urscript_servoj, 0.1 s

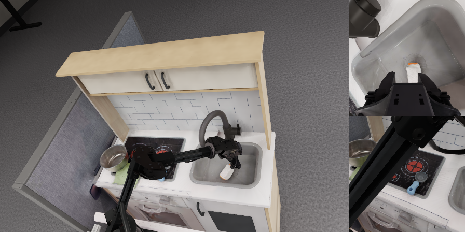R joints -46 42 -12 24 64 -25, 327 -258 82, 23 26 -94, -51 -79 -34, 39. Camera -185 -508 952, 57 42 -70, 28 -91 -31
servoj([-0.8025, 0.7362, -0.2055, 0.4197, 1.1142, -0.4361])
rq_move(59)

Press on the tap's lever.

servoj([-0.8247, 0.7405, -0.2427, 0.5054, 1.1061, -0.3458])
rq_move(87)
